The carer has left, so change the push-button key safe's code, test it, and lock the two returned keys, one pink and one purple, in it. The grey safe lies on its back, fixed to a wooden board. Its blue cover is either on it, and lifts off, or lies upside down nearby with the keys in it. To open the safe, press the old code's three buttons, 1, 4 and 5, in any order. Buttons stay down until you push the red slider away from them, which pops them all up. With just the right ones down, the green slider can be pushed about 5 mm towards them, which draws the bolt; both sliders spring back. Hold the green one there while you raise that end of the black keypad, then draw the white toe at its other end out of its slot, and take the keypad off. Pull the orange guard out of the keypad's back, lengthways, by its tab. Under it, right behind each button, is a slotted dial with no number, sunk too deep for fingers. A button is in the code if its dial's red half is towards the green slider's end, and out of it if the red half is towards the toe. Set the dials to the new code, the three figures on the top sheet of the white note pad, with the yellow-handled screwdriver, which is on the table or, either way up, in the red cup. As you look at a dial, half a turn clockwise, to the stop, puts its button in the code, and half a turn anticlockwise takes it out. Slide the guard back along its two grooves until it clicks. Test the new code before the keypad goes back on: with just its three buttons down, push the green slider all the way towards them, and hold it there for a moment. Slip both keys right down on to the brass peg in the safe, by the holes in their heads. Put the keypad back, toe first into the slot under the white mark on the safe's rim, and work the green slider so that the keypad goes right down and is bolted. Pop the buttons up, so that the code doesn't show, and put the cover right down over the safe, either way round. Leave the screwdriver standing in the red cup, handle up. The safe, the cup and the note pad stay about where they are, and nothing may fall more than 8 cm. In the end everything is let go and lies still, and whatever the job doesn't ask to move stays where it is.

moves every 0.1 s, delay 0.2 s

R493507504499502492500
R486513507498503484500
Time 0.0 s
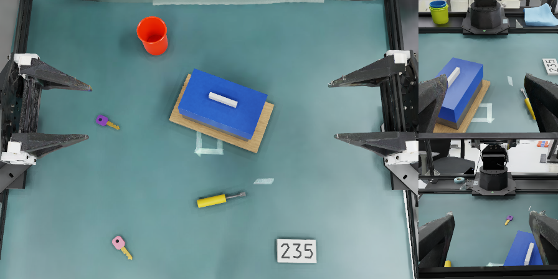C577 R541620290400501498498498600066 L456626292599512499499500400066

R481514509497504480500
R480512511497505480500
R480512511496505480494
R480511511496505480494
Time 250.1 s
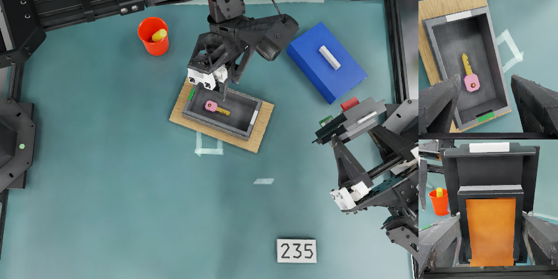C577 R552637289450499587587502550048 L508659312515584447442464427044

L511483500481506486506
L511482501482506486500
R489501503500504500490 L511482500482506485505
R478503506500507500490 L510483500482506484500
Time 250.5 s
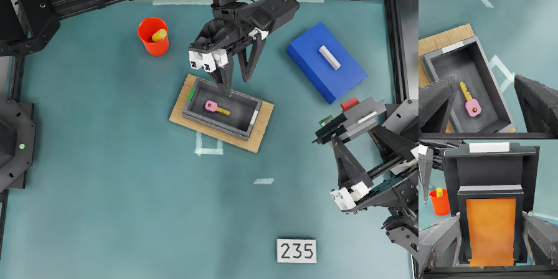C577 R552637289450499587587502550048 L511655311521570431431460439049

R471504509500510499490 L510482501483505484505
R469504509500511499490 L510482501483505483500
R468503508500511500490 L510481502483505482505
R467503507500510500490 L509481502484505482500
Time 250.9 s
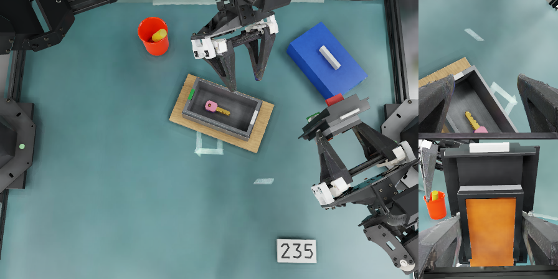C577 R544638292459499591591501541048 L516651310526549417419465454055

R467503507500510500490 L509481502484504482505
R468503508500510501490 L509481503485504481500
R469502509500510501490 L508482503486504481500
R472501508500509501490 L506483503487503483500
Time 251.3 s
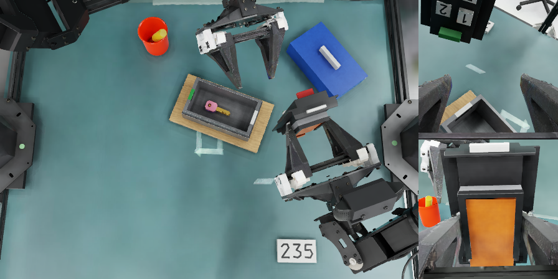C577 R533639294470499595595501530048 L519647310528528408410476465061

R478500506500507501490 L504485503490502486500
R488499503500504501490 L505485503490502485505
R494498501 L506483502490503483505
R497498501 L504486498492503487500
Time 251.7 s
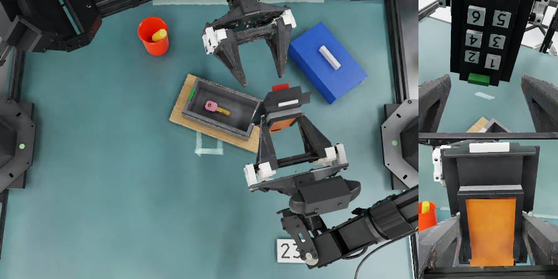C577 R526640296478499598598501522048 L522644310528512405405489470062

R498497501 L501489494495502493500
R498497501 L501490491497502496500
R499497502 L501491489497503497500
R498498501 L501492488497503498500
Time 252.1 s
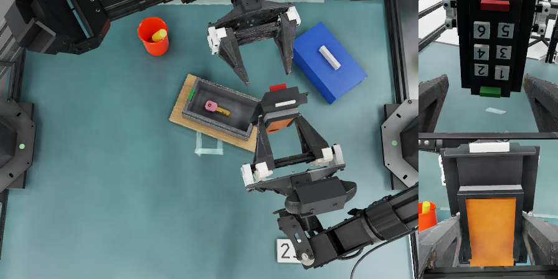C577 R525640296478499598598501522048 L523642310527504404404497472065

R499499501 L500492489498503498500
L500492492498502498500
L500491495498501498500
L499493498
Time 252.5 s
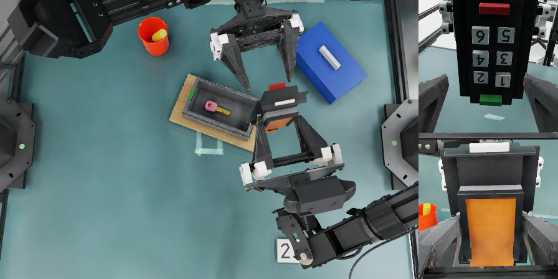C577 R525640296479499598598501521048 L524642306525503403403498475065

L499493499
L499493499
L499493499
L499494499
L499495499
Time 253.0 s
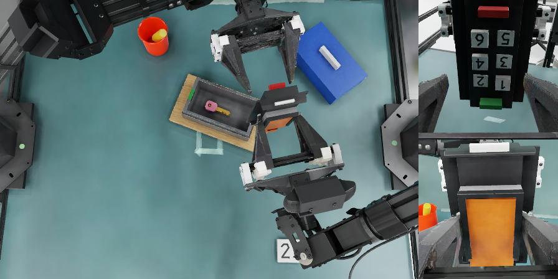C577 R525640296479499598598501521048 L524641306525502403403498475065

L499496499
L500497499
L500498499
L500498499
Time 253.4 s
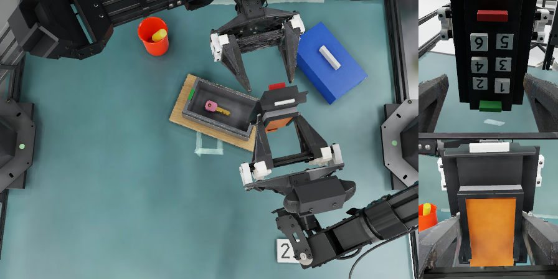C577 R525640296479499598598501521048 L524641306524501403403499476065

L500498499
L500498500
L500498500
L500498500
hold
hold
L500498500
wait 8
L500500493500502500500
L500499488
L500500486500503500500
L500501490
L500503493500502501500
L499503494
L500503493499502500500
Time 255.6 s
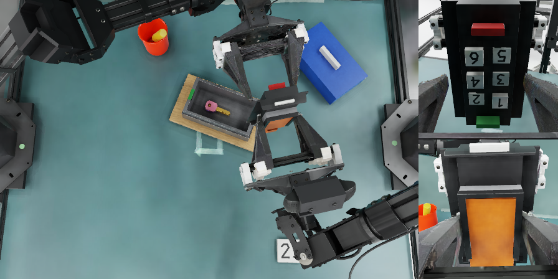C577 R525640296479499598598501521048 L524640301521501402402499479065

L500502492
L500503491500502500500
L500504493
L500504497
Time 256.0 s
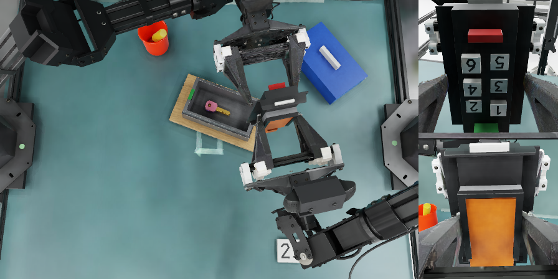C577 R525640296479499598598501521048 L524639298519501402402500481065

L499504500
L499504501
L499504501
L499504502
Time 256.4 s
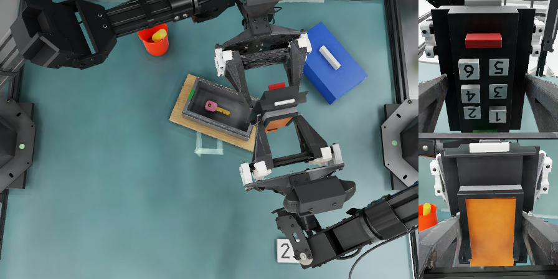C577 R525640296479499598598501521048 L524639297518501402402500482065

L500504501
L500503500
L500503500
L500503500
L500502501
hold
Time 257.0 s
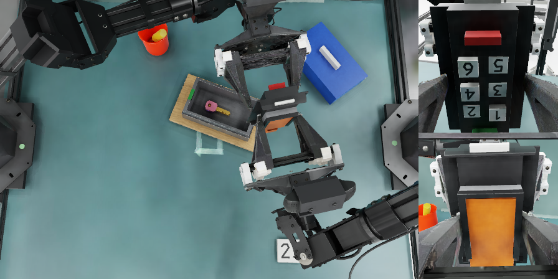C577 R525640296479499598598501521048 L524640297518501402402500482065

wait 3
L500501501499500500460
L500501501499500500460
L500500501500500500460
L500500500500501500460
